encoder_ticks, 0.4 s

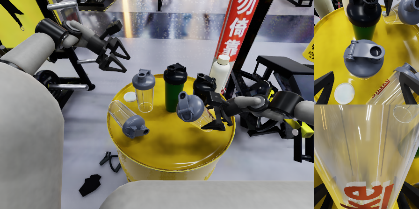R joints -19 74 -36 -123 18 3 -47, 440 -117 87, 12 72 -68, 98 1 18, 75. L joints -41 47 -20 -87 21 13 -88, 578 175 241, -2 -79 -62, -100 2 1, 89. Torso joints 689. Base. Camera 63 59 545, 70 0 -71, 0 -100 1
1827,2888,1635,643,2248,2079,1518,75,1581,2587,1820,1063,2291,2191,1043,89,689,0,0,2048

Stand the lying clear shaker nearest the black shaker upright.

1902,2909,1660,707,2389,1904,1526,34,1553,2594,1784,1086,2314,2169,1054,90,689,0,0,2048
